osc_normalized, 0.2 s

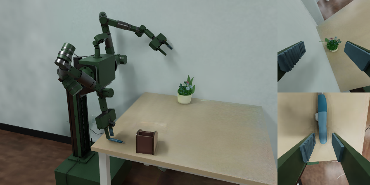R 298 -430 34, 18 -1 -98, -9 -100 0, 36. L 455 370 431, 78 1 -63, -31 -86 -40, 86. Camera 946 -1674 827, -32 88 -34, 94 34 0

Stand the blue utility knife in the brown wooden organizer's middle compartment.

[-0.001, -0.004, -0.048, 0.000, 0.000, 0.000, 0.17, 0.000, 0.000, 0.000, 0.000, 0.000, 0.000, -0.99]
